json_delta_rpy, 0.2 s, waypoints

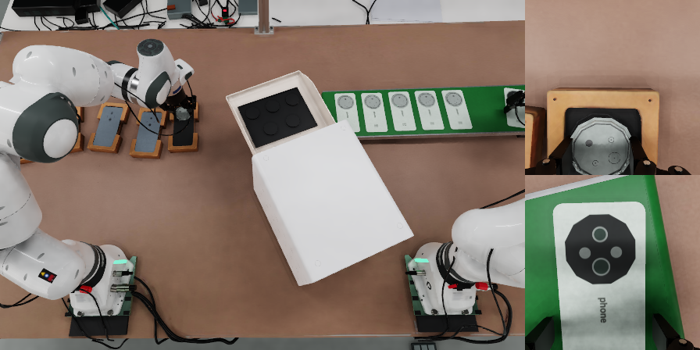R 521 -904 50, 0 1 -100, -19 -98 -1, 89. L 551 315 41, 5 1 -100, 5 -100 0, 53. Camera -76 3 1047, 35 2 -94, -1 -100 -2

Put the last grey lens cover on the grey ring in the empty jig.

{"right": {"position": {"x": 0.2, "y": 0.2, "z": 0.0}, "grip": 0.94}, "left": {"position": {"x": -0.1, "y": -0.2, "z": 0.0}, "rotation": {"roll": -0.1, "pitch": 0.0, "yaw": 0.0}, "grip": 0.74}}
